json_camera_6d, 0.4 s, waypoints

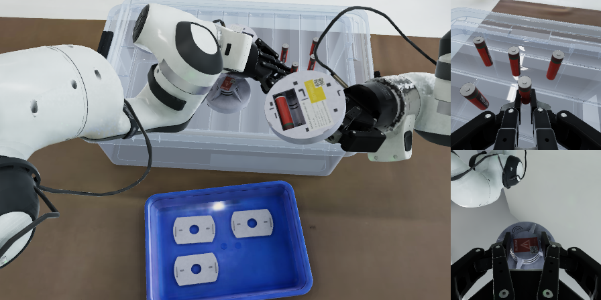R 102 -36 546, -76 18 -62, 56 65 -51, 45. L 137 -160 909, 81 16 56, 17 85 -49, 13. Camera 910, -1 -50 -87
{"right": {"position": [0.102, -0.036, 0.546], "rotation": [-0.311, 0.737, 0.601, 0.564, 0.652, -0.507], "gripper": 0.045}, "left": {"position": [0.137, -0.160, 0.909], "rotation": [0.556, -0.496, -0.667, 0.175, 0.854, -0.489], "gripper": 0.013}}

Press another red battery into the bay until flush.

{"right": {"position": [0.102, -0.037, 0.546], "rotation": [-0.312, 0.737, 0.600, 0.564, 0.652, -0.507], "gripper": 0.006}, "left": {"position": [0.134, -0.159, 0.904], "rotation": [0.563, -0.494, -0.663, 0.173, 0.855, -0.490], "gripper": 0.000}}
